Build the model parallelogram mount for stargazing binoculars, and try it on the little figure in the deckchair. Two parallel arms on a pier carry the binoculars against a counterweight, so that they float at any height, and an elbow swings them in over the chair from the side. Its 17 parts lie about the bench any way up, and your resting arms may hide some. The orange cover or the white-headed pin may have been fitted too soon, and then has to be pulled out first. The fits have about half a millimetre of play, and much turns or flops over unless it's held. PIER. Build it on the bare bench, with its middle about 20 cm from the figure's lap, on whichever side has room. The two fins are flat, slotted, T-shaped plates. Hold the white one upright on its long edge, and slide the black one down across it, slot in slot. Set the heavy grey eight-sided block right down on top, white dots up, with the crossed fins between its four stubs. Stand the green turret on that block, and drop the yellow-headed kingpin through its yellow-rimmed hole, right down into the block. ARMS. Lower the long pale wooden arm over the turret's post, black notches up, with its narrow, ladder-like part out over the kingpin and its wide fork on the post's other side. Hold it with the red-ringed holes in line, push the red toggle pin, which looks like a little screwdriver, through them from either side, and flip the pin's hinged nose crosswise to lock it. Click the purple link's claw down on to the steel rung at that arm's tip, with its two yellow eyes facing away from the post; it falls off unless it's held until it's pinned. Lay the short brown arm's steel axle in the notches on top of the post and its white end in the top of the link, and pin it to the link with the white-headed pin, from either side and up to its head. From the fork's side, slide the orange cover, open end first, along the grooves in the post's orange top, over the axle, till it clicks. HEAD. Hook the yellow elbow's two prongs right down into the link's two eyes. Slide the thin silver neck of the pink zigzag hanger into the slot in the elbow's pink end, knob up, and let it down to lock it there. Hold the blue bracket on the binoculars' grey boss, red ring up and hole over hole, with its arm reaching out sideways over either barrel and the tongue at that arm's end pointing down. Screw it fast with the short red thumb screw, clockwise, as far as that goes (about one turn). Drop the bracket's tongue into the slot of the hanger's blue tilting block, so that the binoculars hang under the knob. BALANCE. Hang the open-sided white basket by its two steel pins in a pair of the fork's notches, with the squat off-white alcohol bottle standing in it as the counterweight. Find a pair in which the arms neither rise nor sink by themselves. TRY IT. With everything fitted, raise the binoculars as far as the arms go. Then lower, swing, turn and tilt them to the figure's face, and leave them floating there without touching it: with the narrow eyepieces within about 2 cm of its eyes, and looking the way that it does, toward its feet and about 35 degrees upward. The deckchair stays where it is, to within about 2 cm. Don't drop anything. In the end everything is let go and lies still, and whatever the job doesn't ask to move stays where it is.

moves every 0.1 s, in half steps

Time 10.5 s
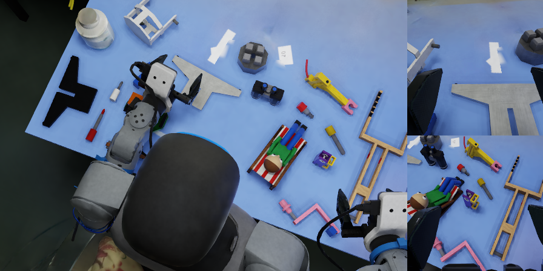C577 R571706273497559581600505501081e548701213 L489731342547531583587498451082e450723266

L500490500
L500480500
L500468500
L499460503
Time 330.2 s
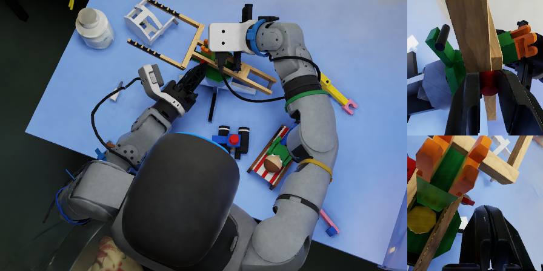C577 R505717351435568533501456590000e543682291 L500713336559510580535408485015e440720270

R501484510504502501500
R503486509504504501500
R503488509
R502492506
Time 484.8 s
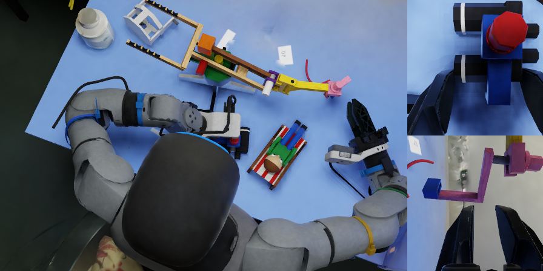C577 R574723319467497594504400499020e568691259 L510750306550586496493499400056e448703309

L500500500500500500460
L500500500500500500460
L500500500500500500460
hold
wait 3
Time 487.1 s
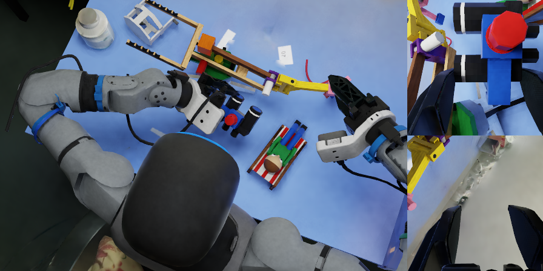C577 R551680313458549576455415529044e567655236 L513715315578563498452558434056e433682309

R420498481469478458500 L510464524538540474490
R418504482469476458500 L508466525538536474490
R420512481469476458500 L508470523531530479490
R423520478469478458500 L507470521527524480490
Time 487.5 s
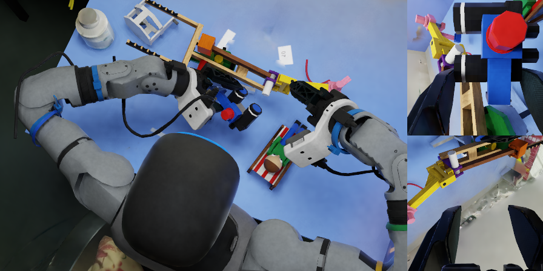C577 R537682310464572559430437534044e568655242 L514711318584554492448574457056e432682308

R434534480473482463500 L506476517520518485490
R444546483474486469500 L505478513515512488490
R459554486481490475500 L504484511508506491490
R469554490487492479500 L505486509504500494490
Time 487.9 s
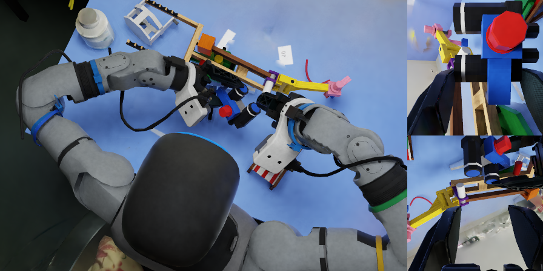C577 R527690307472586544417456535044e569654252 L514710319585551489448579467056e433683309

R484544495492496484500 L505486509502498495490
R487532498494498489500 L505486509
R496516501498500494500 L505486509
R498506501 L504488507
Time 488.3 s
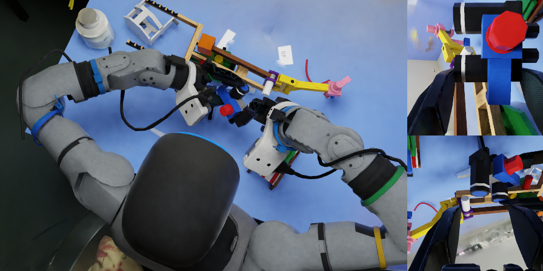C577 R525695306477589540415462535044e568654255 L514709319586550490449580468056e433683309

L502492506
L501494502
hold
hold
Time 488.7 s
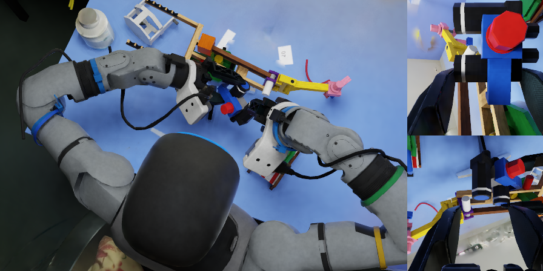C577 R525695306477589540414462535044e568654255 L515708320586549490450580467056e433682309

hold
hold
hold
hold
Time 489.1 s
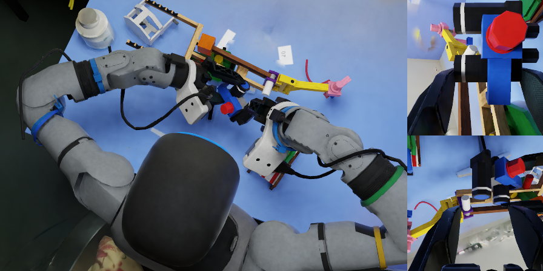C577 R525695306477588541414462535044e568654256 L514708320586549490450580467056e433682309

hold
R499508504
R496516508
R494528513
R493538517499502503500
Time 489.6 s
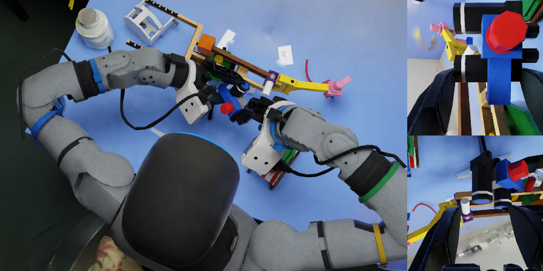C577 R524698308477589540414462535044e568655258 L514708320586549490450580467056e433682309

R491538518
R494536519
R495528516
R496524514
